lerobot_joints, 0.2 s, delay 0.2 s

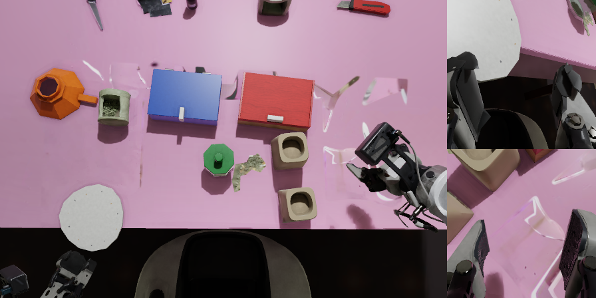R joints -101 -49 105 -122 -36 -37 67, 356 -265 169, 45 51 -74, 75 -66 1, 58. L joints 114 -22 -26 -94 22 -22 67, 128 304 55, 86 -43 -27, -14 -71 69, 51. Camera 229 3 925, 17 0 -98, 2 -100 0
{"right_j1.pos": -100.6, "right_j2.pos": -48.8, "right_j3.pos": 105.4, "right_j4.pos": -122.5, "right_j5.pos": -35.6, "right_j6.pos": -36.6, "right_j7.pos": 66.6, "right_grip.pos": 49, "left_j1.pos": 113.5, "left_j2.pos": -21.6, "left_j3.pos": -26.3, "left_j4.pos": -93.9, "left_j5.pos": 22.4, "left_j6.pos": -21.8, "left_j7.pos": 67.1, "left_grip.pos": 43}

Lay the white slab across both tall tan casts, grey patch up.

{"right_j1.pos": -80.2, "right_j2.pos": -31.2, "right_j3.pos": 90.3, "right_j4.pos": -104.7, "right_j5.pos": -20.9, "right_j6.pos": -48.0, "right_j7.pos": 67.4, "right_grip.pos": 37, "left_j1.pos": 114.5, "left_j2.pos": -29.5, "left_j3.pos": -25.8, "left_j4.pos": -88.8, "left_j5.pos": 19.8, "left_j6.pos": -30.0, "left_j7.pos": 72.1, "left_grip.pos": 41}
